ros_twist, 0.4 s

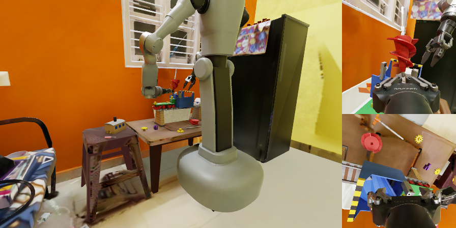R 289 19 320, 28 35 -89, -36 90 24, 87. L 342 120 302, 32 -94 -8, -93 -33 14, 10. Camera -814 885 450, 81 -53 -25, -54 -84 1

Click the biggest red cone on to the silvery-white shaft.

right_twist: {linear: {x: -0.039, y: -0.039, z: -0.097}, angular: {x: -0.09, y: -0.03, z: 0.09}}
right_gripper: {position: 0.088}
left_twist: {linear: {x: 0.000, y: 0.000, z: 0.000}, angular: {x: 0.00, y: 0.00, z: 0.00}}
left_gripper: {position: 0.000}
